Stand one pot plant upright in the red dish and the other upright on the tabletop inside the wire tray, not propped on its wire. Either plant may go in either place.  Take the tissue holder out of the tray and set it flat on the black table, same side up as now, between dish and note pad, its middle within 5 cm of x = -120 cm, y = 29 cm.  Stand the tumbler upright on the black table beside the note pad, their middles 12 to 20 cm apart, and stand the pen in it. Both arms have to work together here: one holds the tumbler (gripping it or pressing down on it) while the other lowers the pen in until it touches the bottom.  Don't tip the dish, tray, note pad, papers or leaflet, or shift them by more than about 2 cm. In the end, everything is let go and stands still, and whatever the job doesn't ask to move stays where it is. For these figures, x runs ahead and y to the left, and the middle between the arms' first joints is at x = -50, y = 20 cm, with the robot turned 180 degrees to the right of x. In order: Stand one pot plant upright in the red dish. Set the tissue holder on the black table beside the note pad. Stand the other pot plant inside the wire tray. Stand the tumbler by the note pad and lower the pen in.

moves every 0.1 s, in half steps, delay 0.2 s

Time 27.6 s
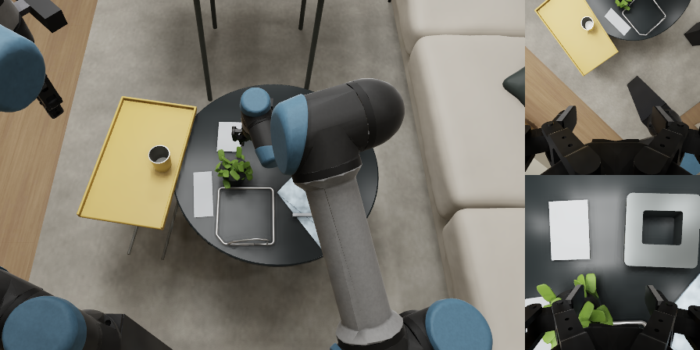C562 R498792431501597525600500496068 L413646366498600501573502431085

R439492375534494499507
R449508393530496499511
R458526409524496499500
R477542449514498500500
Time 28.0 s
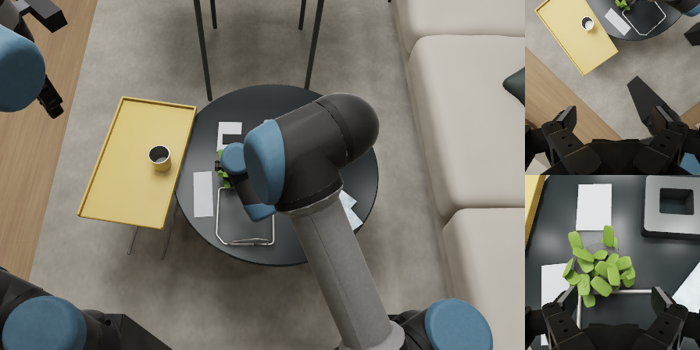C562 R487791409500589545600500499081 L413646366498600501573502431085

R489544474
R498530496
R498514496
hold
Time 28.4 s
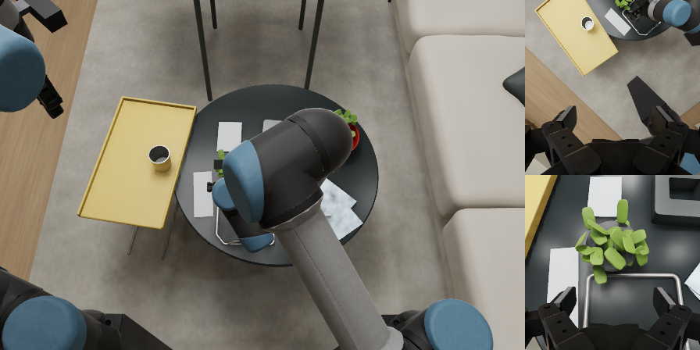C562 R485798403500586550600500500085 L413646366498600501573502431085

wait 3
R498514508
R498528514
R497552528
R499568536
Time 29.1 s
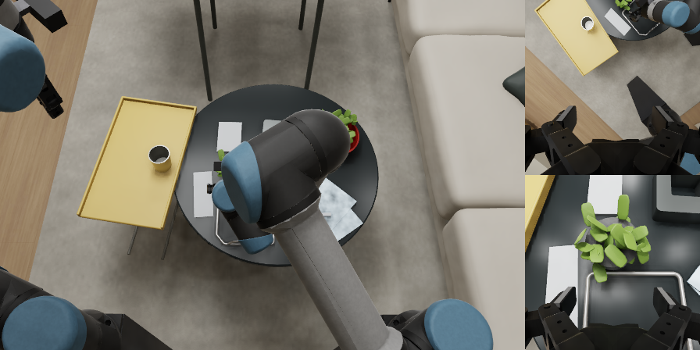C562 R484800403500586550600500500085 L413646366498600501573502431085

R499580544
R499580546
R499564546
R499548544
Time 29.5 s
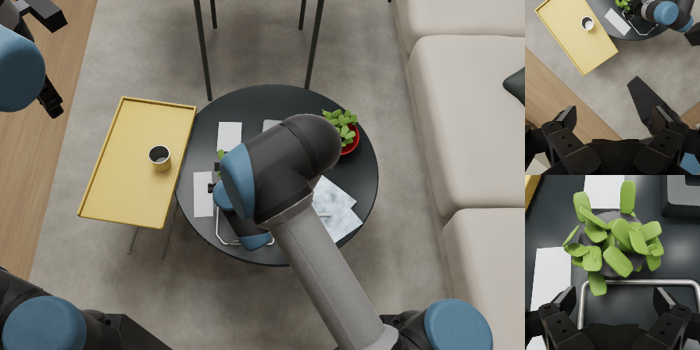C562 R484813410500586550600500500085 L413646366498600501573502431085

R501524538
R503512534
R503504530
R503506530
